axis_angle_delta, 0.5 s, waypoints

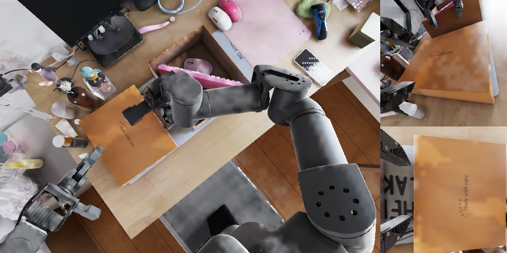R 436 -90 74, 0 25 -97, 100 -2 0, 100. L 448 153 122, 40 -63 -67, 14 76 -64, 76. Camera 242 -98 898, 10 -8 -99, -62 -79 0

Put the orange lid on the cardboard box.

right position: -0.1 -1.2 -1.6; rotation: 0.26 0.11 -0.96 1.3; gripper: 10.0
left position: 0.1 1.1 -1.9; rotation: 0.27 0.86 -0.43 0.7; gripper: 7.5
